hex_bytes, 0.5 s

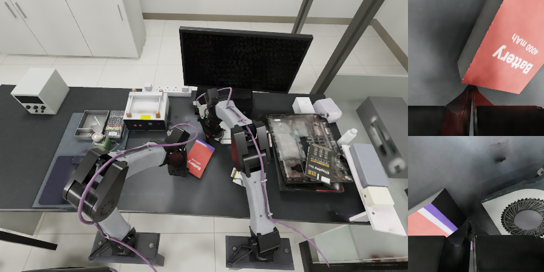R 25 812 526, -31 95 10, 84 22 50, 0. L -76 813 364, 20 94 26, 97 -22 4, 0. Camera 834, 1 83 56, 100 -1 0

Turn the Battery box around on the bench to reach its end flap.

7FD7EC7F6800800800FFF7FC7FE7FF800800800FFF
